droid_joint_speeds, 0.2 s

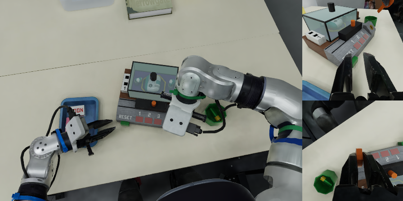R joints -86 -51 69 -4 21 3 91, 227 -56 127, -33 18 -93, 57 82 -4, 8. L joints -27 60 -37 17 -51 -16 -63, 278 115 80, 21 -94 -27, -98 -21 -1, 15. Camera 104 41 686, 34 -8 -94, -23 -97 0

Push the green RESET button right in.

[0.08, 0.14, 0.34, -0.31, -0.44, -0.38, -0.39, 1.00, 0.00, 0.04, 0.00, -0.10, -0.01, 0.07, 0.05, 0.80]
